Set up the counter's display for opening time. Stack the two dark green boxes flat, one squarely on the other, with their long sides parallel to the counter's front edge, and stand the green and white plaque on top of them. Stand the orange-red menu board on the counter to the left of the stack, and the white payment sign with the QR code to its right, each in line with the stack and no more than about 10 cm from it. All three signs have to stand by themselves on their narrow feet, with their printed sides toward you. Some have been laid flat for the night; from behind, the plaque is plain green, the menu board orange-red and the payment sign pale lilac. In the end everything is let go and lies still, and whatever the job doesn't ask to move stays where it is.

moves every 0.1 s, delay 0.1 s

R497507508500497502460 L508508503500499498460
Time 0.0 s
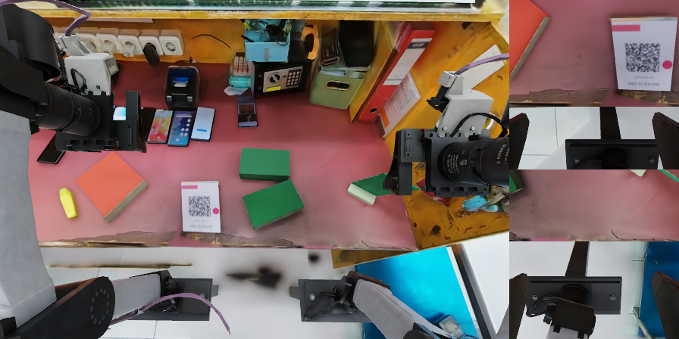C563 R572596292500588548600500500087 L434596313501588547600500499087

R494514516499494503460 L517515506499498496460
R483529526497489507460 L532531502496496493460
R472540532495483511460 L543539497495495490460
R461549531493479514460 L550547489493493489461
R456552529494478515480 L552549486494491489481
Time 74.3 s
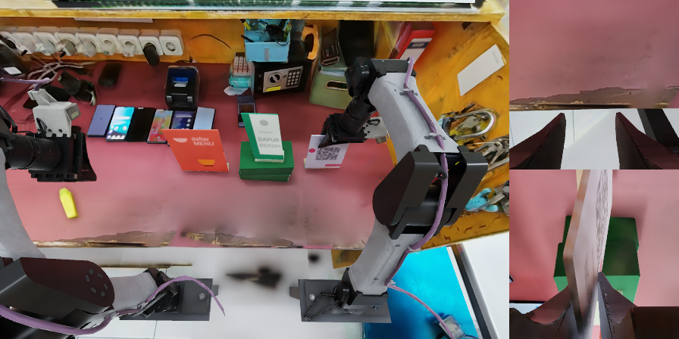C563 R550639341494600502499502400010 L404619308501591541600500498034

R502521493496500499491
R501519493496500499491
R501514492496500499491
R501511492496500499491
R501509492496500499491
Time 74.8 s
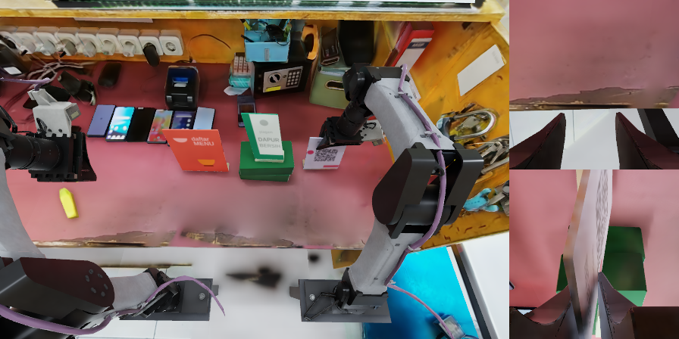C563 R551643341494600503499502400010 L404619308501591541600500498034

R501509492496500499491
R501509492496500499491
R501509492496500499491
R501507494497500499491
R501505496
R501503498
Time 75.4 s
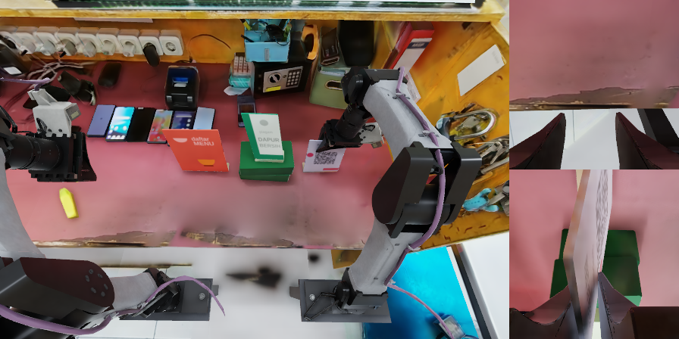C563 R550645340494600500499500400010 L404619308501591541600500498034

R501501499
hold
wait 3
R501500500500500499540
R501500500500500499540
R500500500500500500540
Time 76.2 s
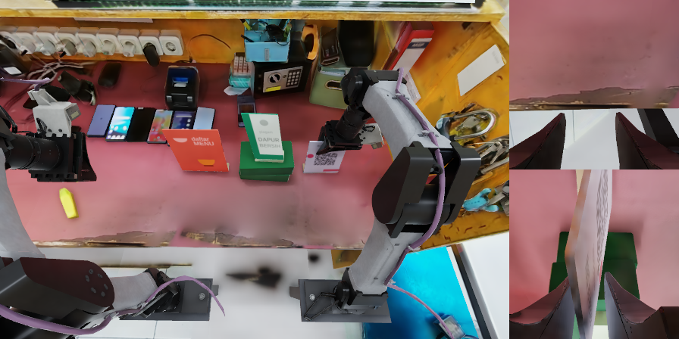C563 R551645340495600499499499400033 L404619308501591541600500498034

R499500500500500500513
R499500500500500500507
hold
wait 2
R500491500
R500482500
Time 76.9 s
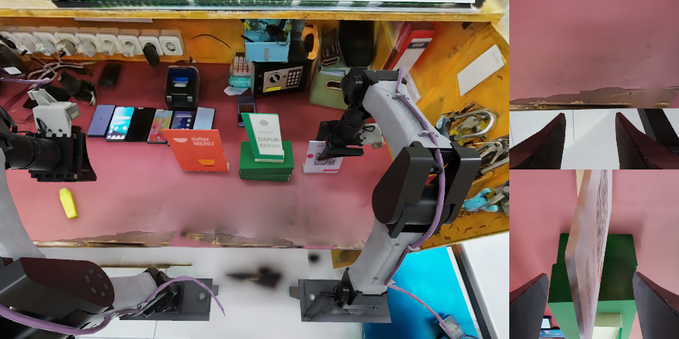C563 R551646339495600499499499400060 L404619308501591541600500498034

R501467503504500500500
R502456508509500500500
R503446506514500501500
R504437504518500500500
R507428497521500500500
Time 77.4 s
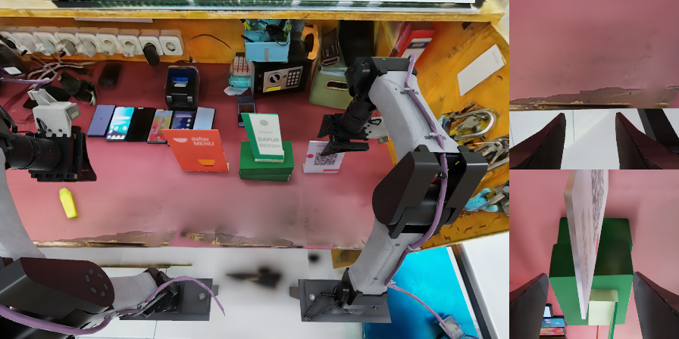C563 R551636339495600501499501400060 L404619308501591541600500498034

R511424492523500500500
R514434477521499500500
R516446465519499501500
R516464450515498501500
R515476445513498501500
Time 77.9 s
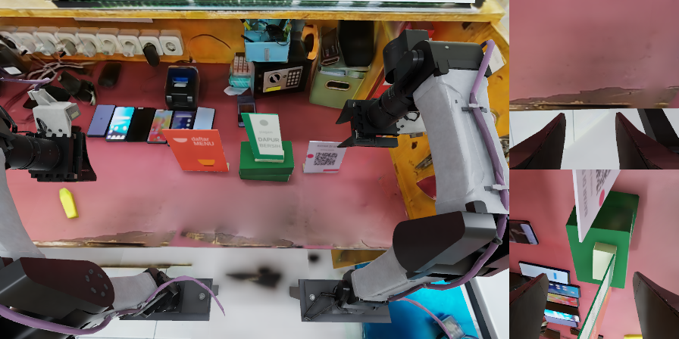C563 R556614331497597524497524403060 L404619308501591541600500498034

R513486447510497501500
R511491452508496502500
R505494471506496502500
R499495487504496502500
R496496497503496502500
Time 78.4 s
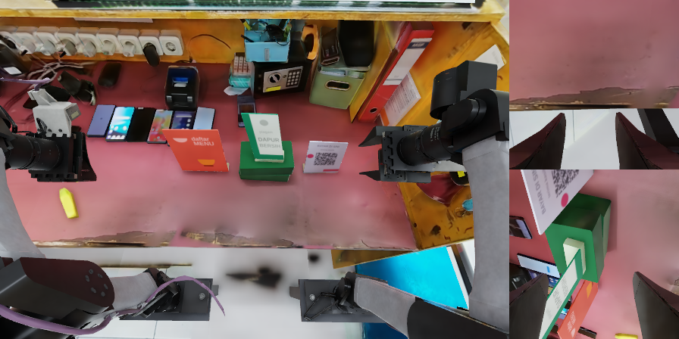C563 R563610312499594533497533406060 L404619308501591541600500498034

R496496499503497502500
R497496499503497502500
R497496499503498502500
R497495499502498502500
R498496499
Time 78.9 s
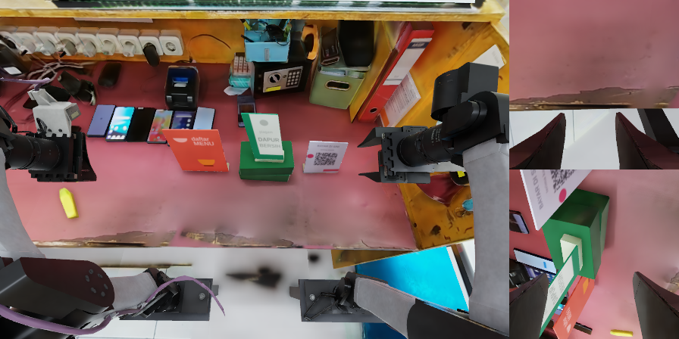C563 R562610312497594534499534406060 L404619308501591541600500498034

R499497500
R500497500
R500498500
hold
hold
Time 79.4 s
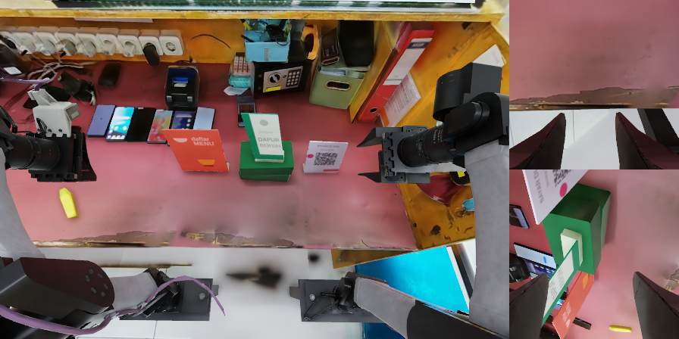C563 R561610311495594535499535406060 L404619308501591541600500498034

hold
hold
hold
hold
hold
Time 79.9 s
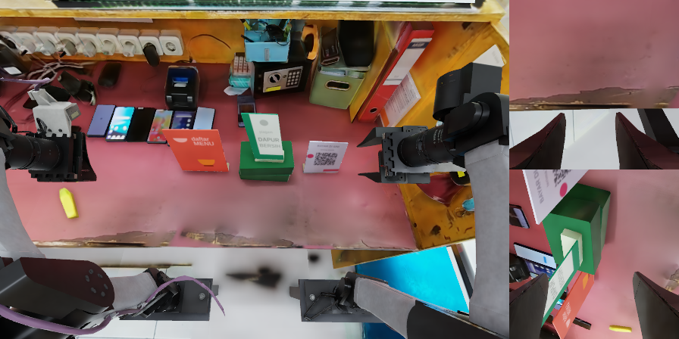C563 R561610311495594535499535406060 L404619308501591541600500498034

hold
hold
hold
hold
hold
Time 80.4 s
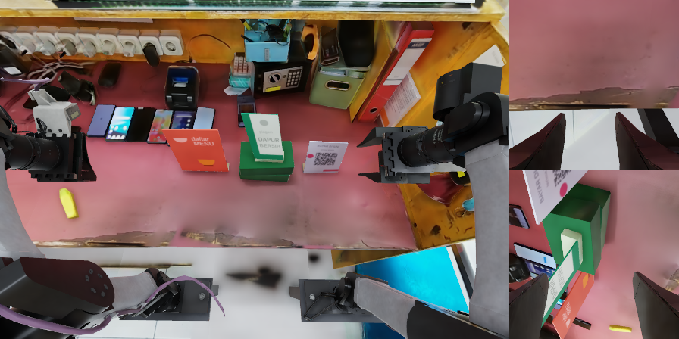C563 R561610311495594535499535406060 L404619308501591541600500498034

done
